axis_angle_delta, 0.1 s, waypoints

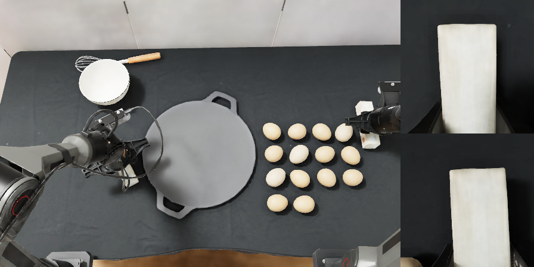R 369 -433 26, 34 0 -94, -2 -100 -1, 33. L 272 207 25, 15 9 -98, 48 -88 0, 32. Camera -2 -8 866, 38 2 -92, -1 -100 -2

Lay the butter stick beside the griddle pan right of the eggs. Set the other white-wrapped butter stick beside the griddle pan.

right position: -0.1 -0.2 -0.3; rotation: -0.52 -0.18 -0.83 0.5; gripper: 2.9
left rotation: -0.08 0.33 -0.94 0.6; gripper: 2.9
